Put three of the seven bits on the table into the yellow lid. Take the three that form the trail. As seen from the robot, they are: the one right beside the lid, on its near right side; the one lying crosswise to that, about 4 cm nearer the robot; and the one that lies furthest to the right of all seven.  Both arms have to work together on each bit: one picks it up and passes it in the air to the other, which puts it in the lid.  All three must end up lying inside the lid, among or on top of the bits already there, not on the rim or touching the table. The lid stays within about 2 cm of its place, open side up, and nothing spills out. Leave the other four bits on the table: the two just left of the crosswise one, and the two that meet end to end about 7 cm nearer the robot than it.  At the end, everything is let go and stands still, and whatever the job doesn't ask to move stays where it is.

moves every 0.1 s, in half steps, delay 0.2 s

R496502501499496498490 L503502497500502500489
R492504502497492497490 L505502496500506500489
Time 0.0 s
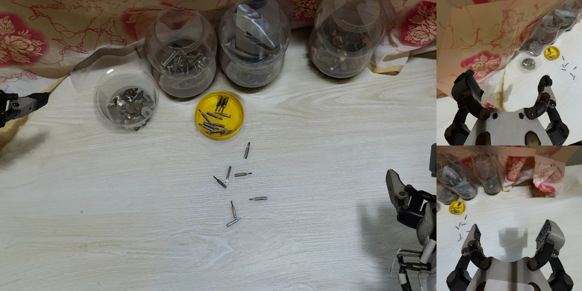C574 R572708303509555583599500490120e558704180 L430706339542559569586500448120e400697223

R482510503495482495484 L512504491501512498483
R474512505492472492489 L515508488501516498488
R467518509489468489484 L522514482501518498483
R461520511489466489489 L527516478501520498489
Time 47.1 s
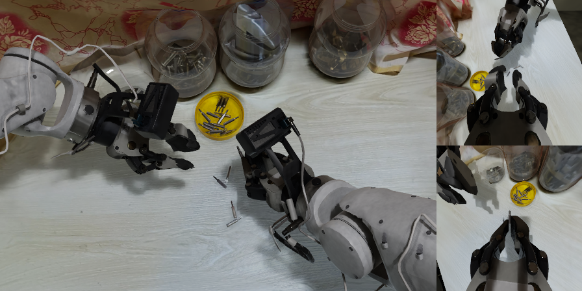C574 R510737315437557553573519565003e582636248 L494727312587544477474500403014e393651282

R509492479519474509497 L536504486
R512494482517476510497 L534504489
R508500490510486506497 L523502492
R508502492510486506497 L517502493
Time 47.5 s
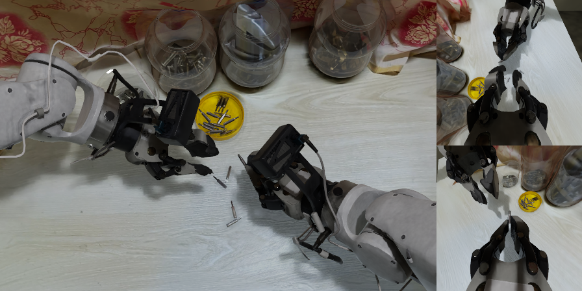C574 R510733311422543546557515581003e585639246 L500727310587544477474500403014e396653283

R503496487513478509497 L519502493
R506502490512484505497 L519502493
R504502493512484505497 L515502494
R501500489512480507497 L515502494e514494506
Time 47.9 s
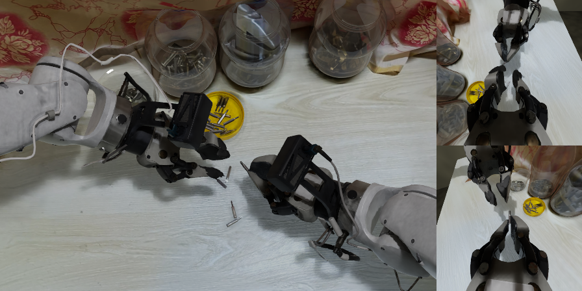C574 R511732309416535540546510588003e585643246 L503727309587544477474500403014e398653284

R502504493512484505497 L513502494e513494509
R500504492512484505497e495530497 L511502495
R499502490512480507497e493534498 L513502494
R503500497508488506497 L511502495
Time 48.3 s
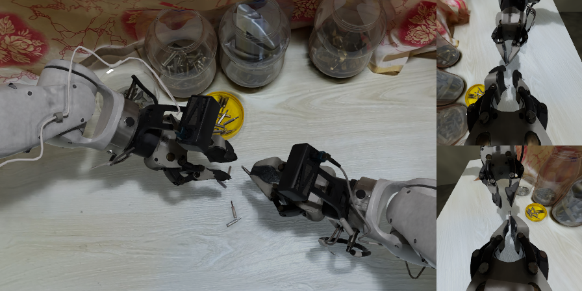C574 R511732307409528530533503594003e583647246 L505728309587544477474500403014e400653285

R502504499505494503497 L507502496
L504502499
hold
hold
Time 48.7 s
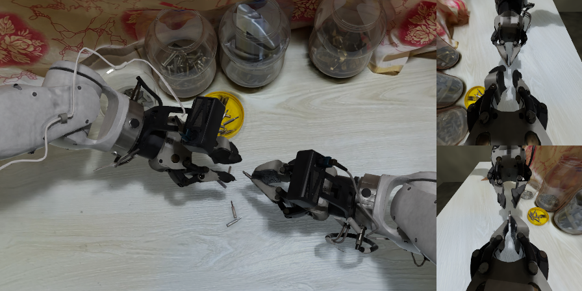C574 R511732307406524526527500596003e582650246 L507728308587544477474500403014e401653285

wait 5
L505504496
L511506495
L514504496
L512504499
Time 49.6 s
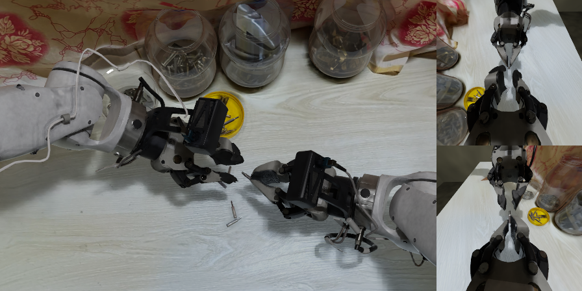C574 R511732306406524526526500596003e582651246 L508729308587544476474500404014e402653285

L508502500
L508504498
L510504499
L508502498500500500485
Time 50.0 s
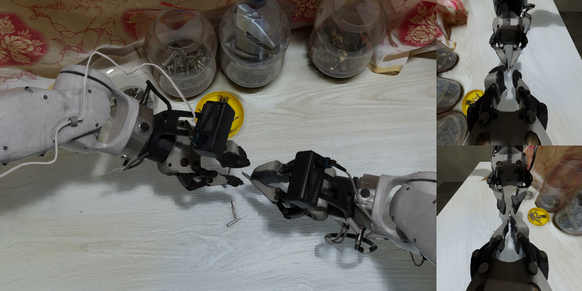C574 R511732306406524526526500596003e582651246 L510729307587544476474500404014e403654285

L502500501500500500485
L501500502499500498495
hold
hold
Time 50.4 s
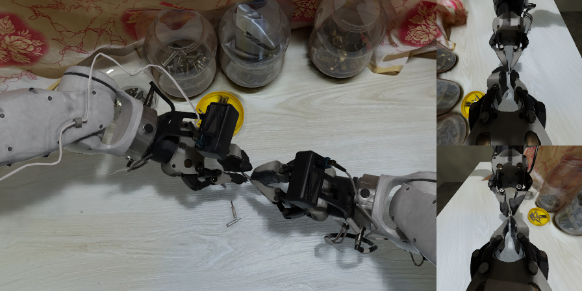C574 R511732306406524526526500596003e582651246 L511730307587544476473500404003e404654285

hold
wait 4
R500500500500500500514
R500500500500500500514
R500500500500500500511
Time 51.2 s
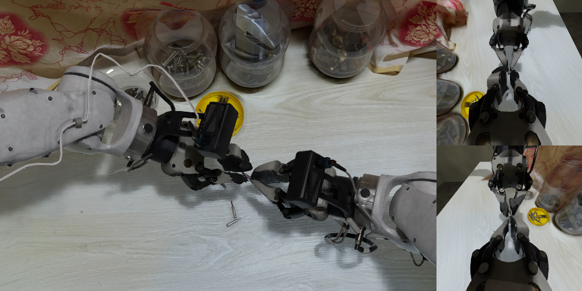C574 R511732306406524526526500596005e582651246 L511730307587543476474500404003e404655285

hold
hold
hold
hold
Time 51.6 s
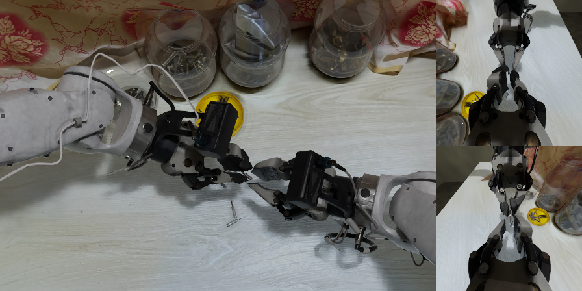C574 R511732306406524526526500596016e582651246 L511730307587543476474500404003e403654285

R506500498 L495498504503494503497
R510498497 L491496511504488505497
R521496494 L481496528505476509497
R531494494 L474500542508468512497
R537492492 L474506549508468512497
R541492491 L479514553507468511497
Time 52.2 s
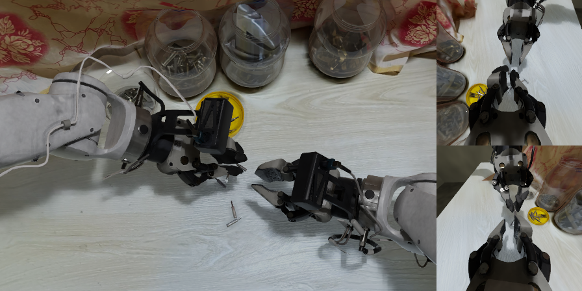C574 R514731306406523525526500597016e584650245 L507731313586551493490503401003e399653284

R543492490499500498505 L484522554507468511497
R543492490499500498505 L485530552506468513497
R541490489500500500507 L490536548506468513497
R541490489e527494478 L496538545506468513497e513532494
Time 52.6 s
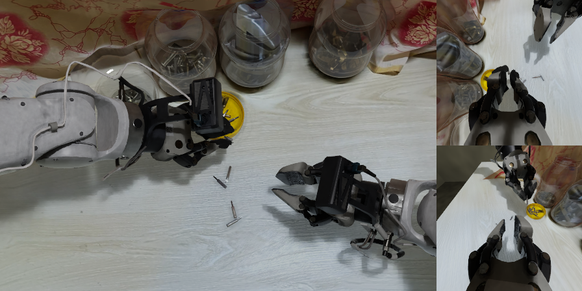C574 R521729303406523525526500597021e587648243 L503735326580558517514509401003e396653283

R526496495e520498482 L499524521502482508497e507524494
R525492499 L500524516504482505497
R527494493 L499530527506476509497
R528496495 L500528516502482508497
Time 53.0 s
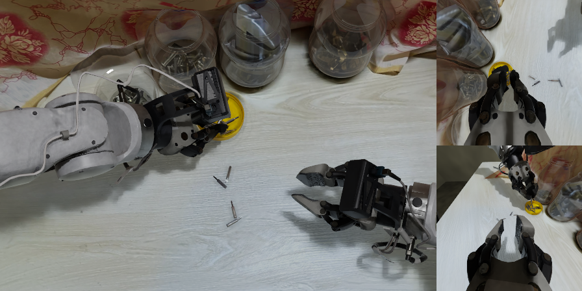C574 R527727302406523525525500597025e591647240 L502740333571562533531515406003e399657282

R524496496499502498507 L501524512502482506497
R523496494499502498507 L500522515504478507497
R523496494499500498505 L504522505502482508497
R517496495 L503516503501488504497
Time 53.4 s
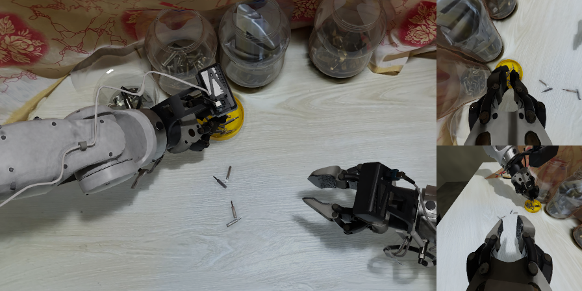C574 R532726301406524526526500596031e592646239 L502746337561565546544520412003e402660282

R516496498 L501512504503486503497
R516498498 L499514504504482507497
R518498497 L504514501502484508497
R516498498 L506512498502488506497
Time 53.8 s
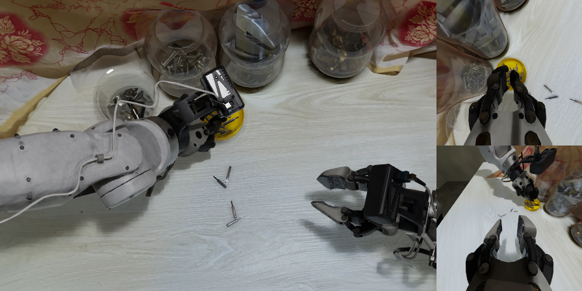C574 R534725300406524525526500597032e594645238 L501749339553566554553525419003e406663282

R512500499502500499507 L500510500501488504497
R510500497500500500507 L500510500501488504497
R508502498500502500505 L502506499501492504497
R506502498 L501504498
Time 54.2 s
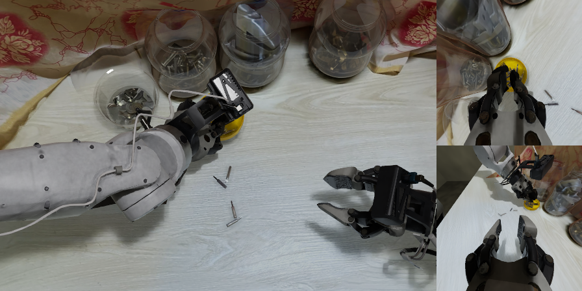C574 R536725300406523525526500597038e594645237 L502750339545566560559528424003e409665282

R504502499 Le496508495
R504502499
R504502499
R503502497
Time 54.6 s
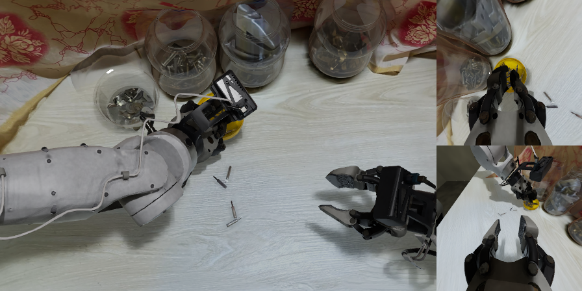C574 R536725300406523526526499597039e594645237 L503751338544567560560528425003e410666281

R504502499
hold
hold
hold
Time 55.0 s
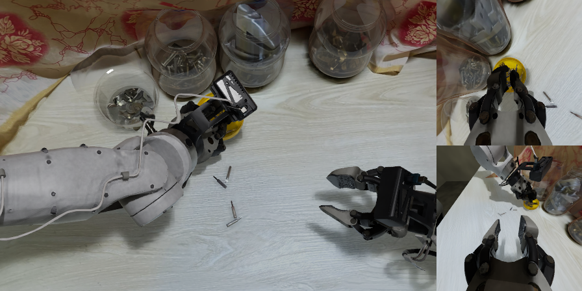C574 R537725300406523526526499596039e594645237 L502751338544567560560528425003e410666281

hold
hold
L500500500500500500514
L500500500500500500512
L500500500500500500508
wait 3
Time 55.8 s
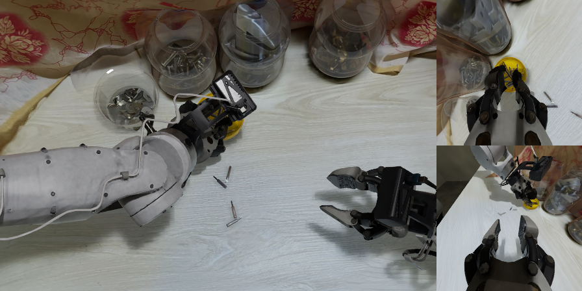C574 R537725299406523526526499596039e594645237 L502751338544567560560528425014e410666281

L498480499
L495460495
L483432482
L468420467
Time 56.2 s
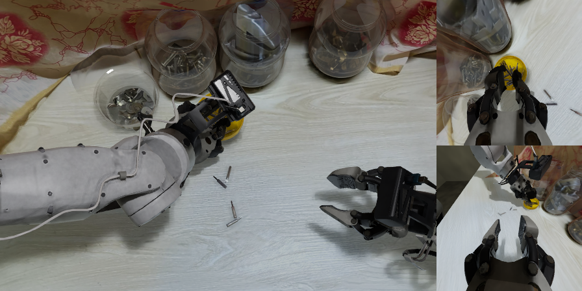C574 R537725299406523526526500596039e594645237 L501748338543567560560528425013e407664281

L454428452501502498506
L445440442501502498506
L451462449500502500514
L467476463500502500511e454492477
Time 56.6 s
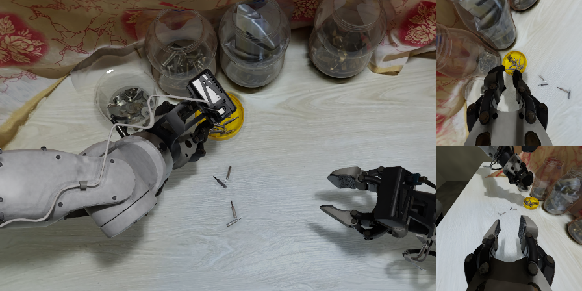C574 R537725299406523526526500596039e594645237 L491734330544566561560528425018e395657280

L478484473499500498507e468500480
L481490476
L484492479
L489492484
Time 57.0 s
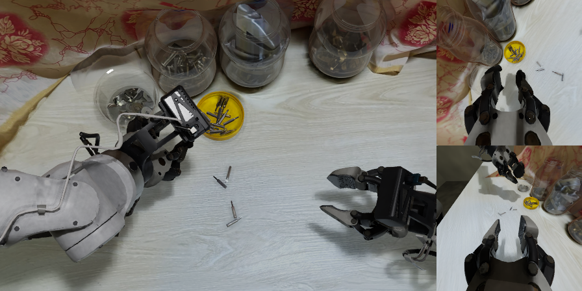C574 R537725299406523526526500596039e594645237 L485730324544567560560528425029e387655277

L492494486500502500510
L492496488500502500510
L491496490500500500507
L493496489
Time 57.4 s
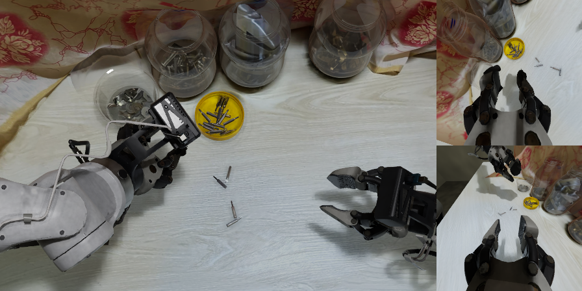C574 R537725299406523526526500596039e594645237 L483729322544567560560528425037e384653275

L493496489
L496498493
L499498496
Le496508495
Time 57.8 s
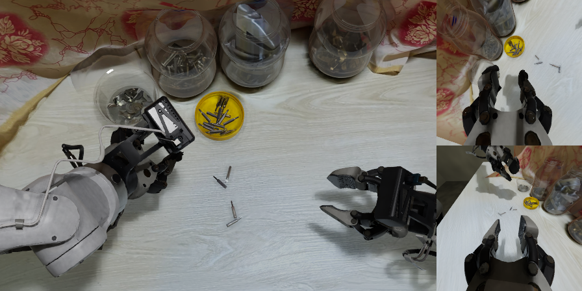C574 R537725299406523526526500596039e594645237 L481728320544566560560528425039e382653274

Le496508495
hold
hold
hold
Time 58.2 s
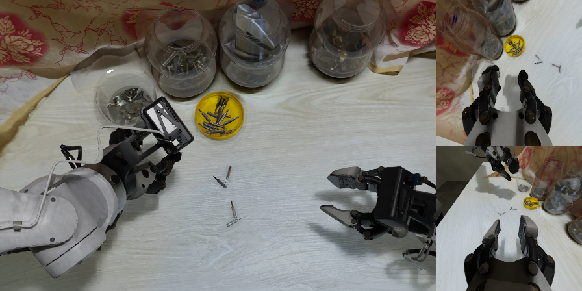C574 R537725299406523526526500596039e594645237 L481728320544566560560528425039e382653274

hold
hold
hold
hold
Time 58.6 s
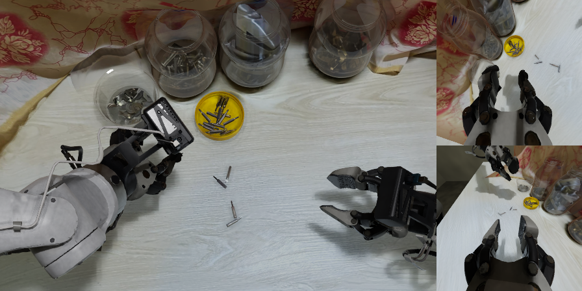C574 R537725299406523526526500596039e594645237 L481728320544566560560528425039e382653274

hold
hold
hold
hold
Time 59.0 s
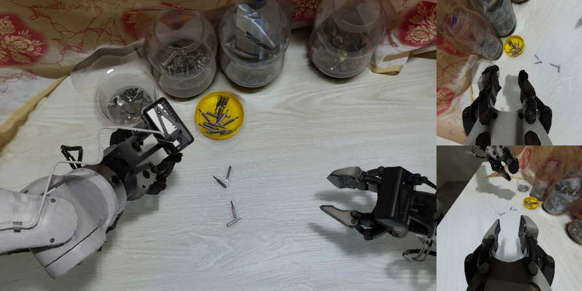C574 R537725299406523526526500596039e594645237 L481728320544566560560528425039e382653274

hold
hold
hold
hold
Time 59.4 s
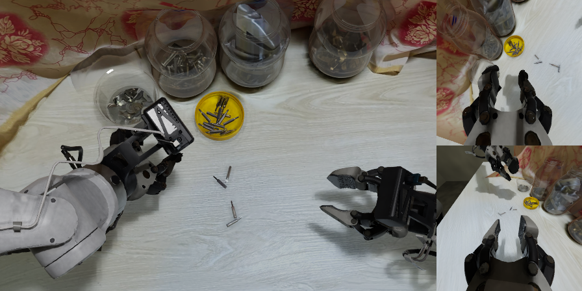C574 R537725299406523526526500596039e594645237 L481728320544566560560528425039e382653274

done
